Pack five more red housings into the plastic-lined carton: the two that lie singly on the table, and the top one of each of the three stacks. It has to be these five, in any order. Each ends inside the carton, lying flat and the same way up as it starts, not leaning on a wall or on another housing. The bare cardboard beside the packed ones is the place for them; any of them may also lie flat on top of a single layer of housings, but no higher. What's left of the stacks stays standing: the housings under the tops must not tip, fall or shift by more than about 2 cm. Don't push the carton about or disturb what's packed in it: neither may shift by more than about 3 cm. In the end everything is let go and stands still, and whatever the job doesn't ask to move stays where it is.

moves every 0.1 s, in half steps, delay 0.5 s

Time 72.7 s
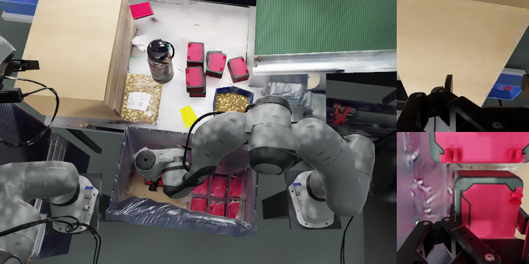C573 R459842301500600500488500401072e548699307 L363727372499588548400501497088e379683222

R498514502
R500512502
R500516502
R500516502
R500508502
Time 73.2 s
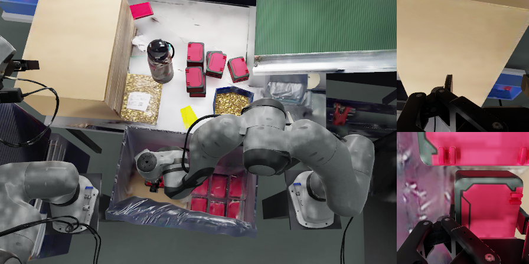C573 R459847301500600500488500401072e545703307 L363727372499588548400501497088e379683222

hold
hold
hold
hold
hold
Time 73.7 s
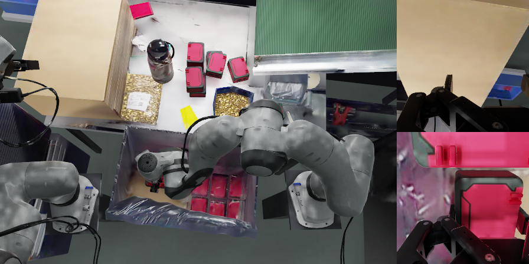C573 R459851301500600500488500401072e544706307 L363727372499588548400501497088e379683222

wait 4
R500500500500500500517
R500500500500500500517
R500452500500504500517
R500406500500510500510
R506374503498520498500
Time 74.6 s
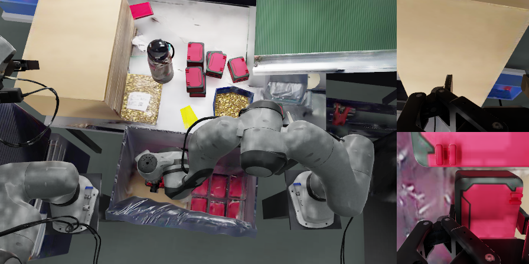C573 R459851301500600500488500401072e544705307 L363727372499588548400501497088e379683222

R511386506498528498500
R514402515498530500500
R516402521498530502500
R524400535498528500500
R530406546498528500500
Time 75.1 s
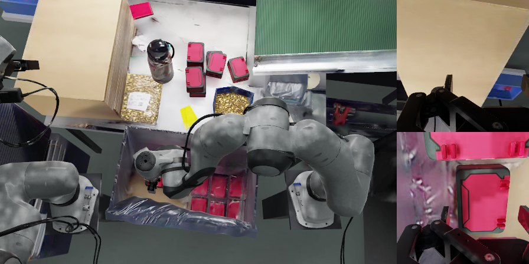C573 R458838302500600501481501402088e548698306 L363727372499588548400501497088e379683222

R534426557498528500500
R538440562498526500500
R536462559500522500500
R529474552500520500500
R530486550498518500500
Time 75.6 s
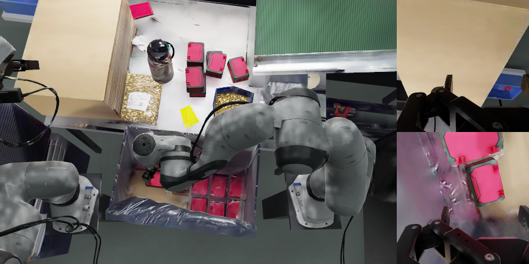C573 R462810309500600501455501411088e561680304 L363727372499588548400501497088e379683222

R529490554498518500500
R532492559500518500500
R531496554500518500500
R529496554498518502500
R528498556498518502500
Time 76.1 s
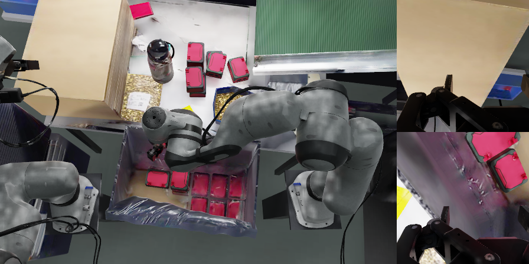C573 R471797324500600501436501423088e572672305 L363727372499588548400501497088e379683222

R530498556500516502500
R529498554500516500500
R528496556500518502500
R530496558500518502500
R530498556500518500500
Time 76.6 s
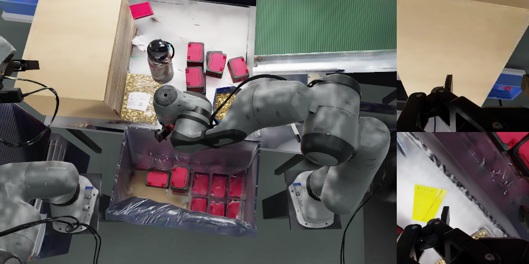C573 R479795340501600500423501436088e576669307 L363727372499588548400501497088e379683222

R529498554500518500500
R526498556498518500500
R528498558498518502500
R528498558498518500500
R528500556500518500500
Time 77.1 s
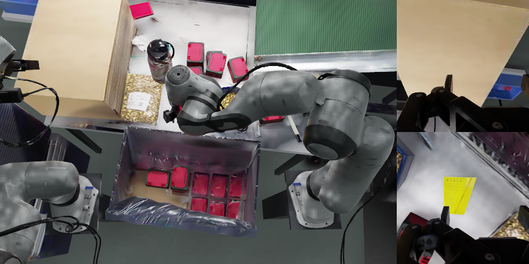C573 R488794356500600500413500450088e580668310 L363727372499588548400501497088e379683222

R526500558500518500500
R528500558500518502500
R528502558498518502500
R526500558498516500500
R526500560500516500500
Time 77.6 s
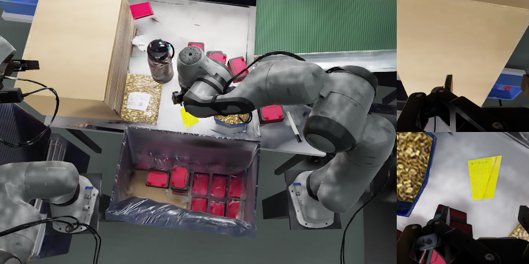C573 R497793371501600500406501466088e582669313 L363727372499588548400501497088e379683222

R526500560500518500500
R528502558500518500500
R526502558498518500500
R526500558498518500500
R526500560498518502500
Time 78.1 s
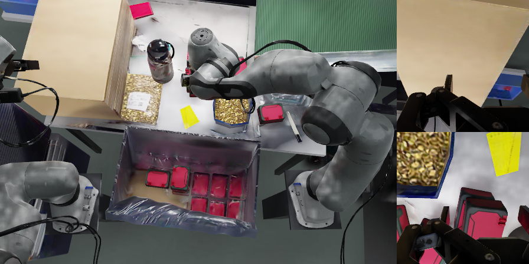C573 R505793387500600500401500483088e583670318 L363727372499588548400501497088e379683222

R528500560500518502500
R528502558500518500500
R525502553500516500500
R518500546498512500500
R514500537498510500500
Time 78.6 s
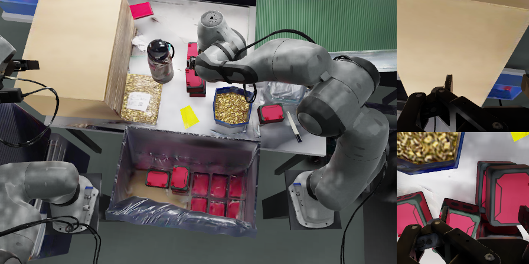C573 R513792403501600500400501501088e583672323 L363727372499588548400501497088e379683222

R505500519
R503502515500504502500
R507504516500506502500
R508502522500506502500
R505504517
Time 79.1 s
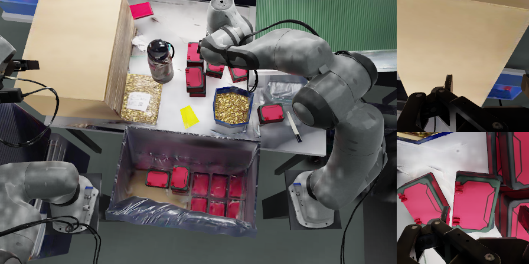C573 R521792417501600500401501516088e583675328 L363727372499588548400501497088e379683222

R502502513500504500500
R504502513
R503502515500504500500
R503502515
R503502509
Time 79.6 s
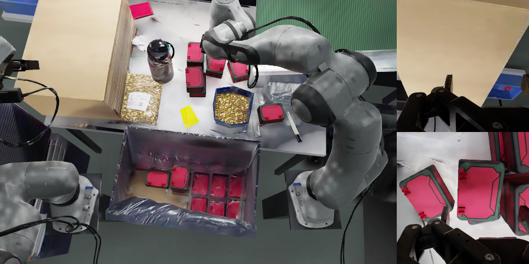C573 R523792421500600500402500521088e583677330 L363727372499588548400501497088e379683222

hold
hold
hold
hold
hold
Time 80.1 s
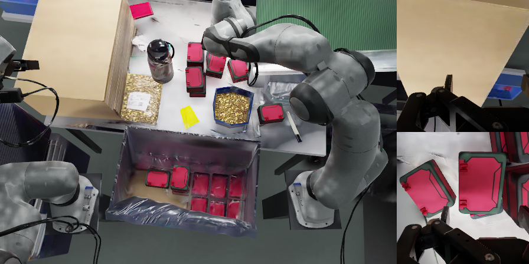C573 R524792424501600500403500524088e583678331 L363727372499588548400501497088e379683222

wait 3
R498524500
R498546500500502500500
R498538502
R500530502
R500522498
R500534498
